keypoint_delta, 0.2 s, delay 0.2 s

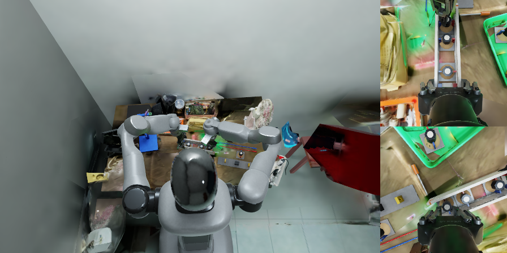R 104 1464 659, 0 100 0, -83 0 56, 28. L -66 1476 692, 26 96 -5, -20 0 -98, 65. Camera 1502, -2 87 49, 100 2 0

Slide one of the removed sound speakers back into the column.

R500500500510500492485499510 L500500500509500540492500459
